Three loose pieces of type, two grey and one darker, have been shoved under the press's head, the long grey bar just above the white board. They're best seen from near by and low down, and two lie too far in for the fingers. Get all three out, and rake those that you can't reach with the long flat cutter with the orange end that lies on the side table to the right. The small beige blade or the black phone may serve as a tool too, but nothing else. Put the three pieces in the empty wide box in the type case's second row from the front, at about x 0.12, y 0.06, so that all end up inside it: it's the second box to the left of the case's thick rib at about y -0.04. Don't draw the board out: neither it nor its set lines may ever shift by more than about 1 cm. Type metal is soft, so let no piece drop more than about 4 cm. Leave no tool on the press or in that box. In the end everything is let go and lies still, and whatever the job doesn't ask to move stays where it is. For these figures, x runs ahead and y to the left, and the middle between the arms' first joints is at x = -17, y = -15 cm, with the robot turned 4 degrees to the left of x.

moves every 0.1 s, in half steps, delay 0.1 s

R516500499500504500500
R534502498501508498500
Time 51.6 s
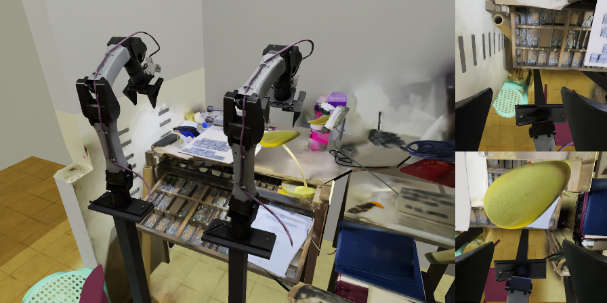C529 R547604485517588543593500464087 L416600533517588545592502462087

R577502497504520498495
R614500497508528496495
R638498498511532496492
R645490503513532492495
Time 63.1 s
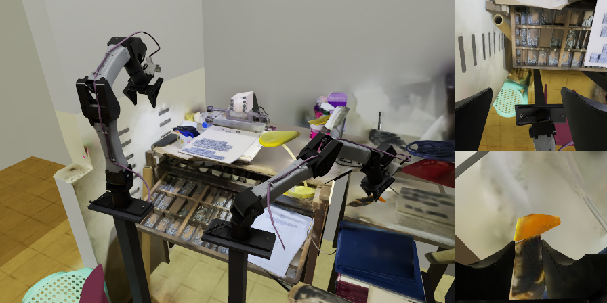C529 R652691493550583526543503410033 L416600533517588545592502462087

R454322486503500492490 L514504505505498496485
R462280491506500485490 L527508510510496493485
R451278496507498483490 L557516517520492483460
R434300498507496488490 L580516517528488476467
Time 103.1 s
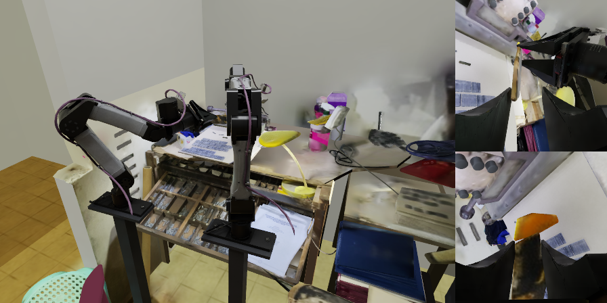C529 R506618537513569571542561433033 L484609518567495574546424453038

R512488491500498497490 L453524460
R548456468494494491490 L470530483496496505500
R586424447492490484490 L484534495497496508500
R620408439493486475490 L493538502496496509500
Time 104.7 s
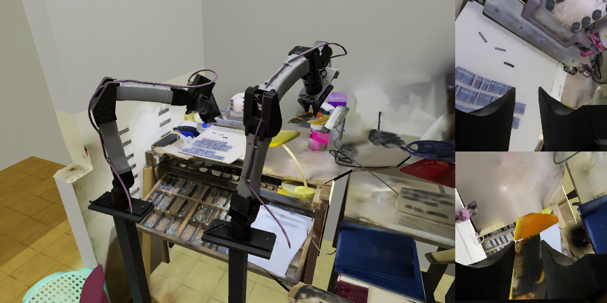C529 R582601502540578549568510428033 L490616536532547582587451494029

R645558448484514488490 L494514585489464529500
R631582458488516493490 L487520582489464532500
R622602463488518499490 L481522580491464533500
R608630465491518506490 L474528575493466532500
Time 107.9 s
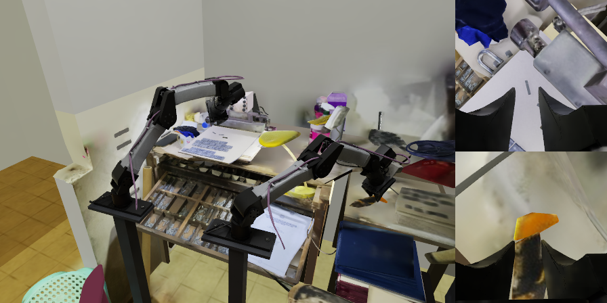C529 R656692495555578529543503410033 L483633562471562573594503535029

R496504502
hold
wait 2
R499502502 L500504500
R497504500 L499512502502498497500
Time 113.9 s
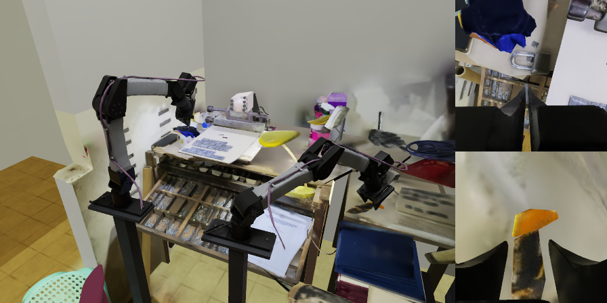C529 R653700493551582526543502410052 L453632554515572568597503475003

R513426512508498489500 L435568402484622505498
R506414509507498490500 L437574401486622502498
R501404506507498490500 L442588400489620502498
R506392509508500489500 L450598406491618498498
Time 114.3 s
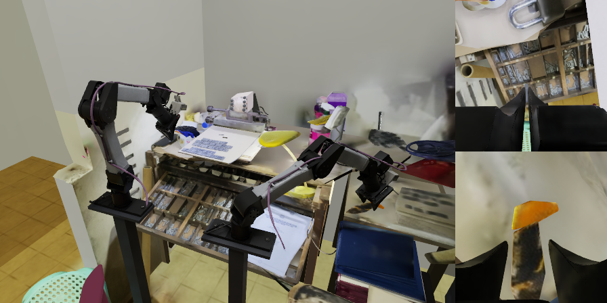C529 R651699492549584525543502410052 L436646542537583543573502432003

R508382509508500486500 L473616425499592494498
R510380510509500484500 L491632448503564490498
R507384508509500484500 L511654458501540488498
R505388506510500487500 L519664461497524488498
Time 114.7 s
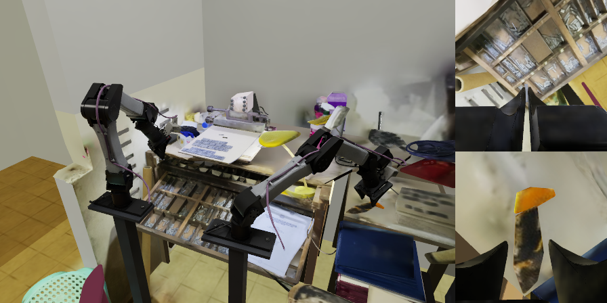C529 R647692490547585524542502409052 L429666535547585525542503409003

R506396505508500489500 L529666457491514488498
R508400506510500487500 L538666451487510490498
R513410510508500486500 L544660448484508491498
R513418512508500486500 L545656446483504493498
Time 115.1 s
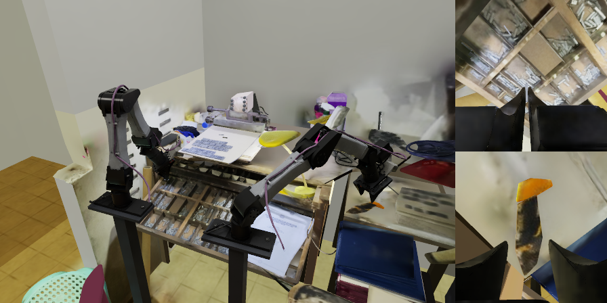C529 R644686489546586523542502409052 L432695536550583525536507407003

R519424514509500484500 L534640451483500493498
R520430513511500486500 L526626455482498494498
R522430514511500486500 L519598467486498495498
R524428515509500484500 L522576487492498494498
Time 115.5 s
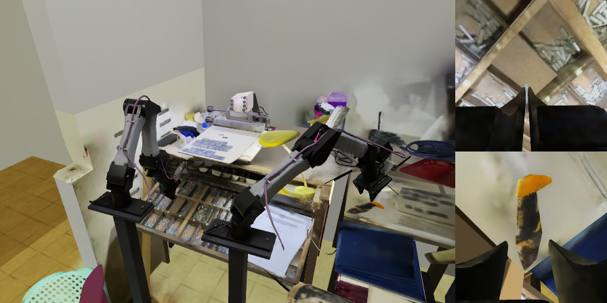C529 R643685488545586523542502409052 L436720531551584521534502406003

R524428518509500484500 L521546495496500492498
R525428516510500483500 L516530495496500492498
R525434513511500486500 L514510491496500492498
R519450511508500489500 L514502491496502492498
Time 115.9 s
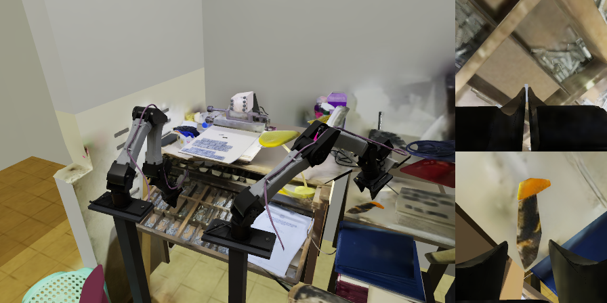C529 R645681489548584524542502409052 L437729531550584521535502406003

R510476510505500494500 L514502491496502492498
R507494508 L513502490496502492498
R506500505 L513502490496502492498
R506500502 L513502490496502492498
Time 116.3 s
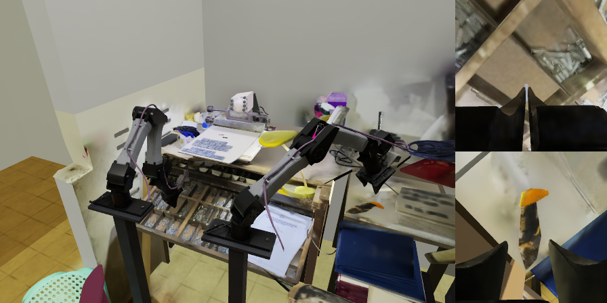C529 R646676490551582526542502409052 L437729531550584521536502407003

R506500502 L513502490495502494498
R503504502 L513502490495502494498
R500508500 L514500491498502493498
R498510499 L514500491498502493498
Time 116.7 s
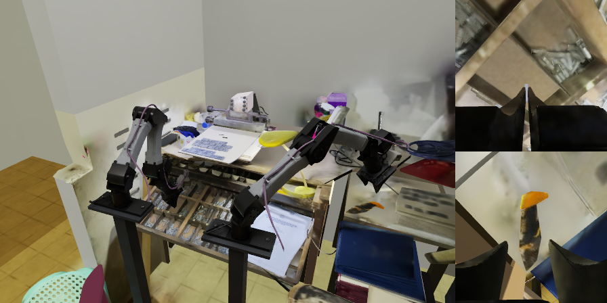C529 R647675490552581526542502409052 L437729531550584521536502407003

R498508499 L513502490495504494498
R498510499 L513502490496504495498
R498510499 L513500492498504493498
R498510499 L513500490498504493498
R498508499 L513502490498504493498
R498508499 L513502490498504493498
R498508499 L513502490496504495498
R498508499 L513502490496504495498
R497508500 L513500490498504493498
R497508500 L513500490498504493498
R498508499 L513502490496504495498
R498508499 L513502490496504495498
R498508499 L513500490498504493498
R498508499 L513500490498504493498
R498508499 L513502490496504495498
R498508499 L513502490496504495514
R498506499 L513500490498504493514
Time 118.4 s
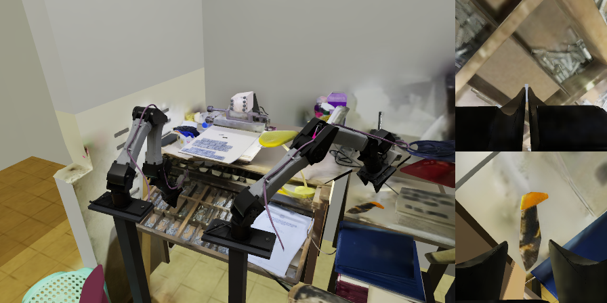C529 R647675490552581526542502409052 L437729531550584521536502407004

R498504499 L513500490498504493511
L510496490496504495500
L510496490496502495500
L507496490496502495500
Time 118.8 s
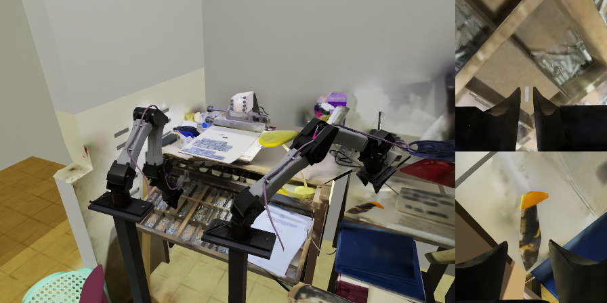C529 R647676490552581526542502409052 L438730531551584521535501407015

L504488491
L500480493
L495448494
L495416504
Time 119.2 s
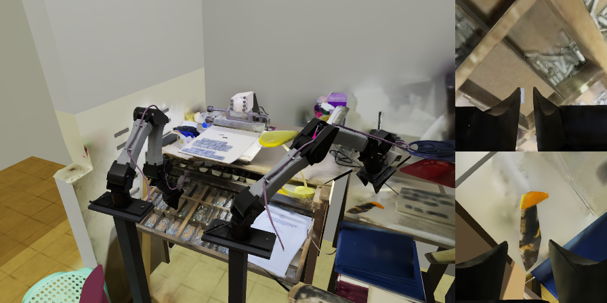C529 R647676490552581526542502409052 L438730529552584517534498406015

L490372520508500496510
L485350526511500496509
L473332530514500495505
L467326528515500496500
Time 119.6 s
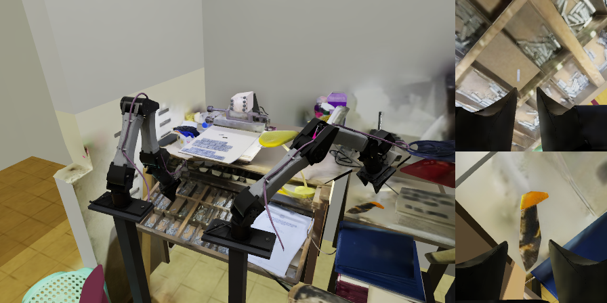C529 R647676490552581526542502409052 L436711526552584513535493407024

L465324524517502497500
L469322525517504497500
L483316540520504497500
L492310548524504495500
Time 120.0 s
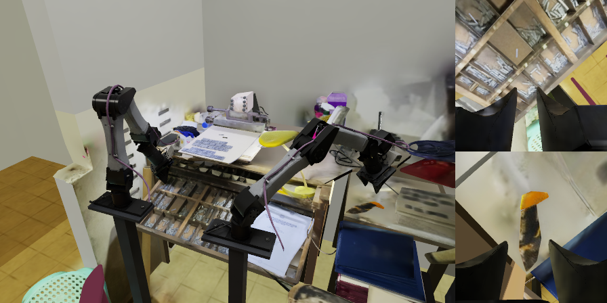C529 R647676490552581526542502409052 L431684524552585511536490407024

L510314547522506497500
L524318545520506497500
L550328550518512499500
L574334552517516497500
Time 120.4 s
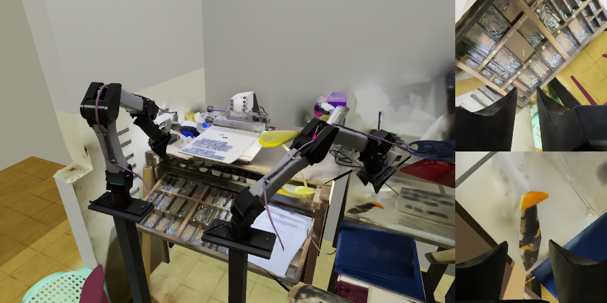C529 R647676490552581526542502409052 L433655529553584512533493406024

L592360553512518497500
L601390555507518498500
L614434554504522495500
L626458558504528491500
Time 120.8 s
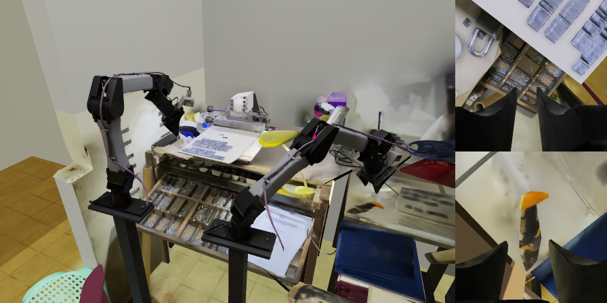C529 R647676490552581526542502409052 L450633537557582509518498402024

L634476557501532488500
L642484557501536486500
L642486557502540484500
L643486556504544481500
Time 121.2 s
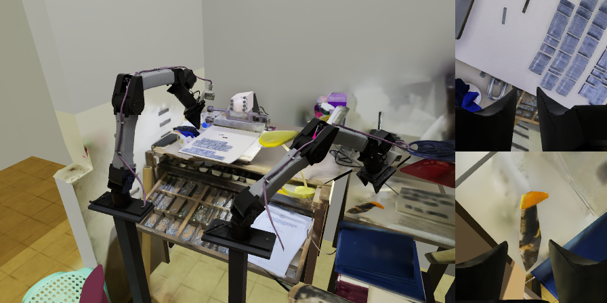C529 R647676490552581526542502409052 L473630547561579497501496400024

L614500544506532485500
L585516533508520486500
L546514514505510494500
L528506513506506495500
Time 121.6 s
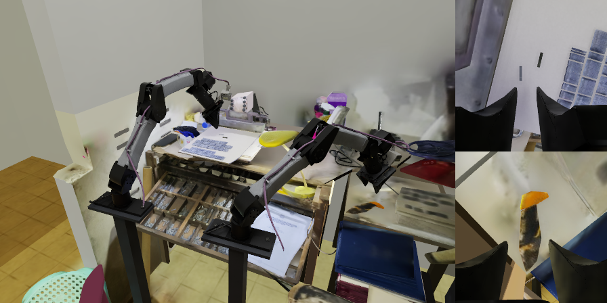C529 R647676490552581526542502409052 L491634553565575487485496401024

L516496512506502495500
L510494510506502495500
L505494506
L504496505
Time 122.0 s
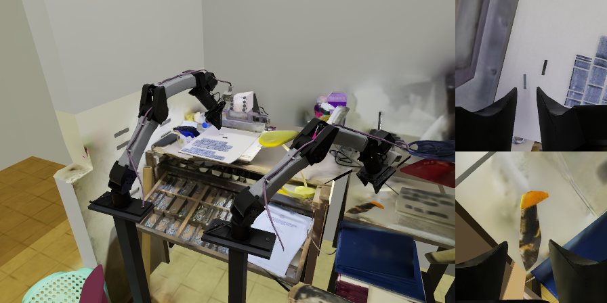C529 R647676490552581526542502409052 L493635555566574488484498401024

L502496504
L502496504
L502496504
L502496504
L500496503
L500496503
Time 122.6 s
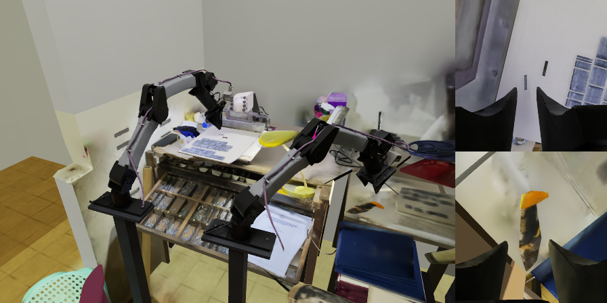C529 R647676490552581526542502409052 L494634555566574488484498401024

hold
hold
hold
hold
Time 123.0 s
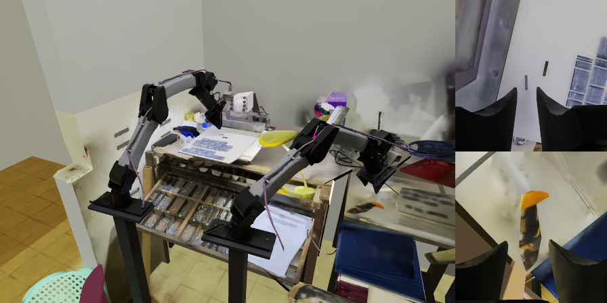C529 R647676490552581526542502409052 L494634555566574488483499401024

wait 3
L501508498500496497500
L503516500498492493500
L495534486490484493500
L491528478488478486500
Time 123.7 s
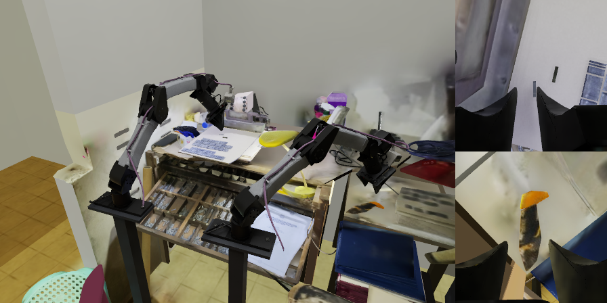C529 R647676490552581526542502409052 L496639557569572490484502401024

L487508473488480489500
L484512471487486498500
L482512477489490502500
L484508481490494503500
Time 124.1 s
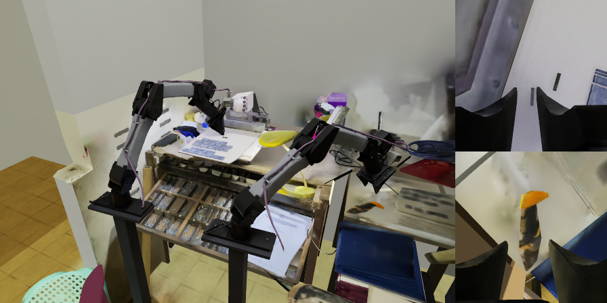C529 R647676490552581526542502409052 L497642557574567494491502400024

L484508481490494503500
L486508482492496504500
L484508481491496506481
L484508481491496506481
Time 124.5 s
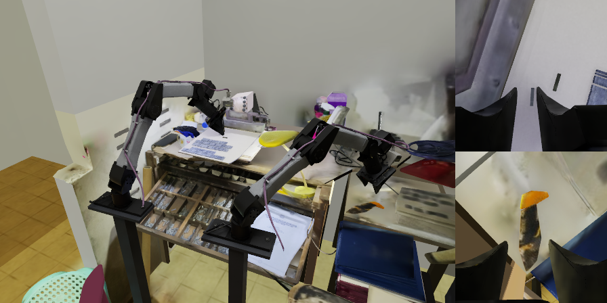C529 R647676490552581526542502409052 L497642556575566494491501400020

L487506488494496505491
L487506498498496506500
L488506499499496504500
L490506500499496504500
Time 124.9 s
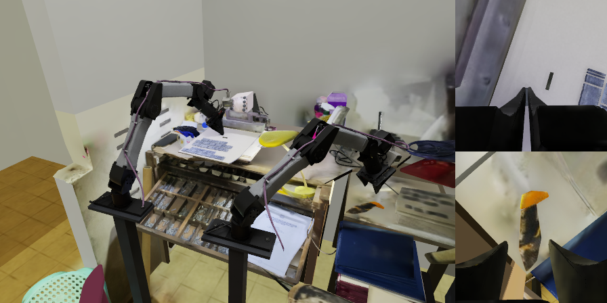C529 R647676490552581526542502409052 L496642554575566493491499400003

L492506501499496504496
L495506504
L495506504
L498504503
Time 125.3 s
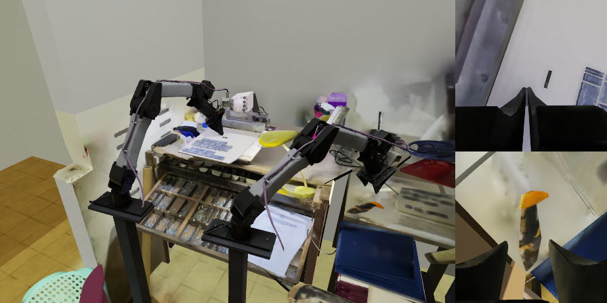C529 R647676490552581526542502409052 L496642554574567493492498400003

L498504503
L498488503
L498472503
L501446506
L507422510505500496498
L519418519510502490498
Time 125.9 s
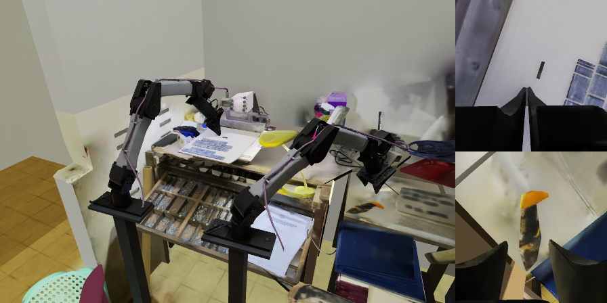C529 R647676490552581526542502409052 L492640552570571492495494400003

L525434521510504487498
L522464514506504489498
L522484514503506490498
L520492510502506491498
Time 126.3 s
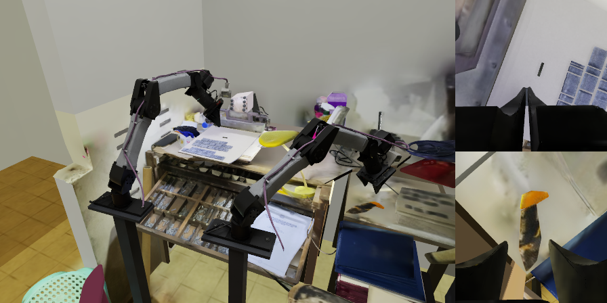C529 R647676490552581526542502409052 L493631553571571495495497400003

L522490511503506490498
L522486511504506488498
L520484510504506488498
L518486509503506490498
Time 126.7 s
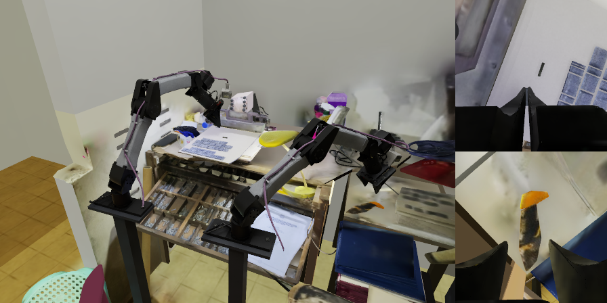C529 R647676490552581526542502409052 L493632553570571494495496400003

L515488506502504491498
L510492503502504494498
L506496499
hold
